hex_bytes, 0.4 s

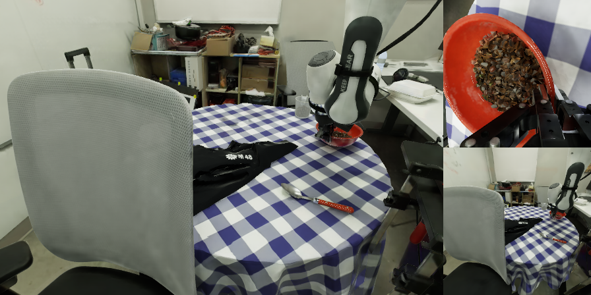R 392 425 744, 38 88 28, -64 47 -60, 7. Camera 470, 0 53 85, 100 0 0

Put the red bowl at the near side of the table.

7FD8047FD8057F77FEFFF
